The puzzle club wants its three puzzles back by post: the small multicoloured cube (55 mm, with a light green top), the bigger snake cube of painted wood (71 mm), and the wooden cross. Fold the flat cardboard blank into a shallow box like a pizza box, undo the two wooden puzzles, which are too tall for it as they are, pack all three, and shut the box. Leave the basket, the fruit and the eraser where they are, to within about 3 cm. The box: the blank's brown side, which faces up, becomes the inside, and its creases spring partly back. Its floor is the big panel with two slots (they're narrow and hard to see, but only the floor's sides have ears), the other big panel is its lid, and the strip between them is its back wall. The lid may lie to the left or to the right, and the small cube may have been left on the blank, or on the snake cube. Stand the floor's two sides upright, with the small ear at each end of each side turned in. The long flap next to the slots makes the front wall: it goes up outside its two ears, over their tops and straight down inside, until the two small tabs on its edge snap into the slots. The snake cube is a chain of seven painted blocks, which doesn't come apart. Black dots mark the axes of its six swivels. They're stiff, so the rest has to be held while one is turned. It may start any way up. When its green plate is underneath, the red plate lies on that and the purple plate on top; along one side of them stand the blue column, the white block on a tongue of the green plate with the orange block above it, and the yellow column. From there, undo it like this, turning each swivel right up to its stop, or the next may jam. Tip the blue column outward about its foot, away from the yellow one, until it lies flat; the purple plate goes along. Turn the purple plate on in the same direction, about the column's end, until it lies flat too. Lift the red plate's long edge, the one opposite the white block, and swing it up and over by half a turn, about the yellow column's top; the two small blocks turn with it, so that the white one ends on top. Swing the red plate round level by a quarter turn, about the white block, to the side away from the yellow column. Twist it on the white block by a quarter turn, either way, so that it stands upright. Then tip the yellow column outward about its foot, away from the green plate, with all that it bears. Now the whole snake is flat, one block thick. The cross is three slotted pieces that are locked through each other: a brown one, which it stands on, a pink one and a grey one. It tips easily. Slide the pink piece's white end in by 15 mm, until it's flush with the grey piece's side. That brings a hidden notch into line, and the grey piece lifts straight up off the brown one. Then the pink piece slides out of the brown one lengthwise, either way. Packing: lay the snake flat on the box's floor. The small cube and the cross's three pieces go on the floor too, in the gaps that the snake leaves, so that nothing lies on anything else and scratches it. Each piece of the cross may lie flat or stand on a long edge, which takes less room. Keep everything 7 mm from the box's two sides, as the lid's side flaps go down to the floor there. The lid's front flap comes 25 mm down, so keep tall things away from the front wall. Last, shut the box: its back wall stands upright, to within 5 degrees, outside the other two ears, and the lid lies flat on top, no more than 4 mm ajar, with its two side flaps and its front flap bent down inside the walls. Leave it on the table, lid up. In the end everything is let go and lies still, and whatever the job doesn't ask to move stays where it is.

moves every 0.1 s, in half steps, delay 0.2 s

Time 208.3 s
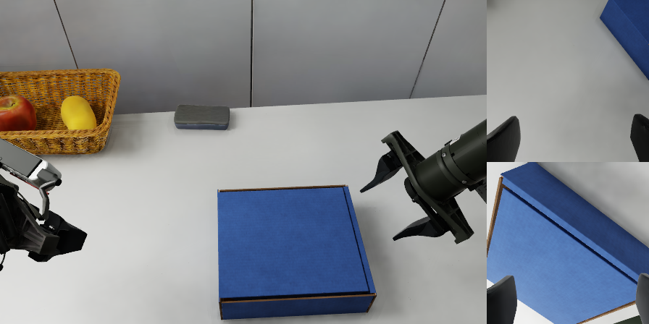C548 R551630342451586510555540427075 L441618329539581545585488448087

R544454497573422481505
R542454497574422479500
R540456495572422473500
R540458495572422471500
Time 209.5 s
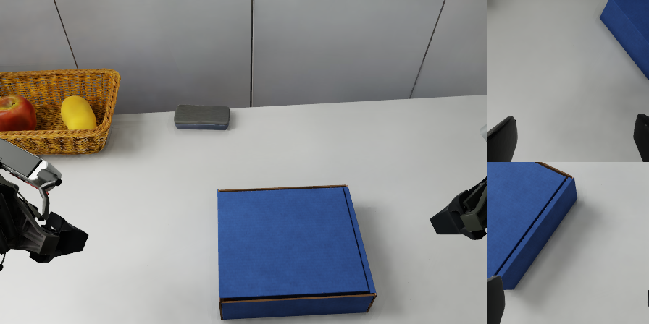C548 R569620338456581538578514561089 L441618329539581545585488448089

R500480504
R500480504
R500482504
R502486506
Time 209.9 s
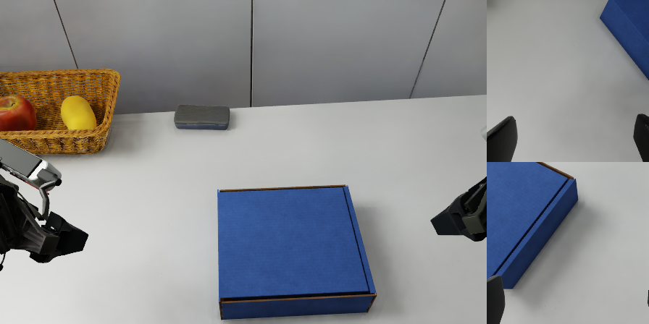C548 R569620338455581538577514562089 L441618329539581545585488448089

R502490504
R502494502
hold
hold
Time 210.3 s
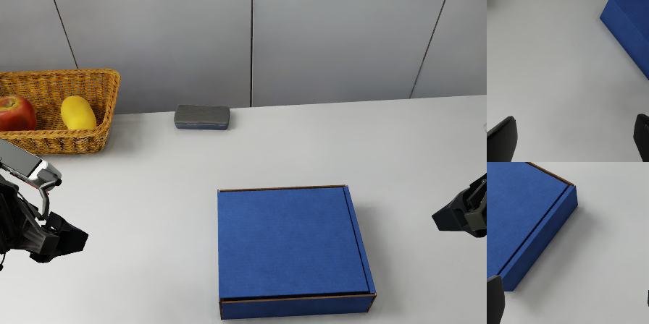C548 R569618338455580540577512562089 L441618329539581545585488448089

hold
hold
hold
hold
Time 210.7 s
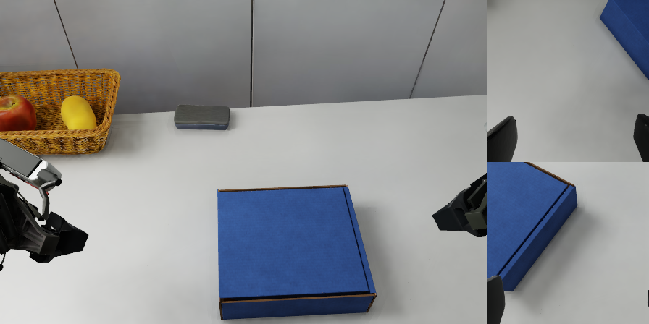C548 R569617338455580540577512562089 L441618329539581545585488448089

hold
hold
hold
hold
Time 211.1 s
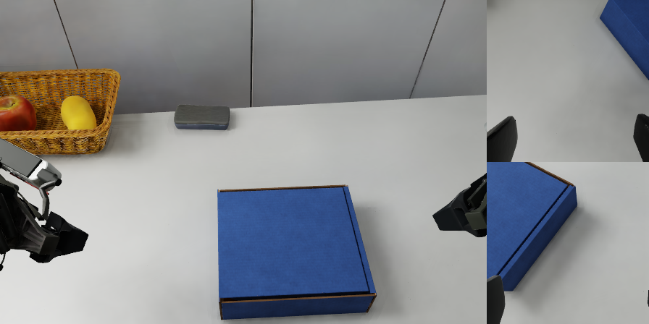C548 R569617338455580540577512562089 L441618329539581545585488448089

hold
hold
hold
hold
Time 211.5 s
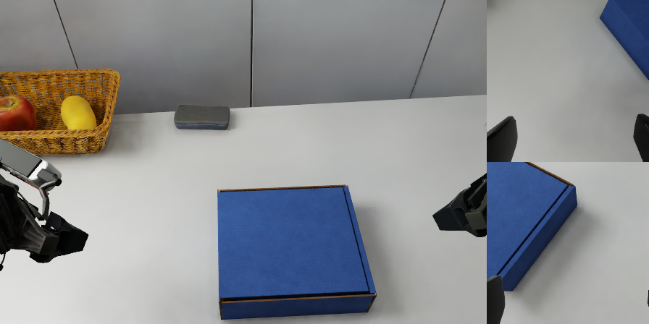C548 R569617338455580540577512562089 L441618329539581545585488448089

done
